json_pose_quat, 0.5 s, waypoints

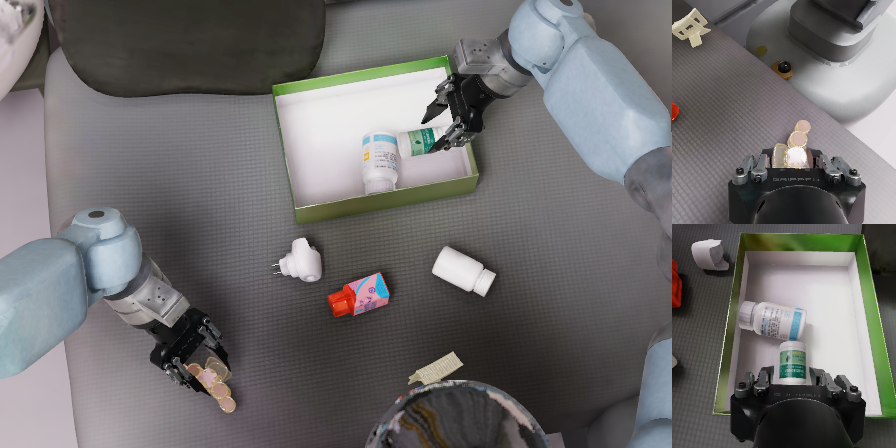R 647 -166 59, 3 44 -90, 100 1 4, 48. L 334 198 49, -37 -33 -87, -68 74 1, 42. Camera -45 97 1477, 37 -7 -92, -17 -99 0
{"right": {"position": [0.647, -0.166, 0.059], "rotation": [0.146, -0.682, -0.696, -0.172], "gripper": 0.048}, "left": {"position": [0.334, 0.198, 0.049], "rotation": [0.239, 0.353, -0.901, 0.088], "gripper": 0.042}}

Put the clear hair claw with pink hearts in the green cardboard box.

{"right": {"position": [0.621, -0.161, 0.100], "rotation": [0.150, -0.672, -0.705, -0.173]}, "left": {"position": [0.368, 0.176, 0.105], "rotation": [0.231, 0.384, -0.889, 0.099], "gripper": 0.031}}
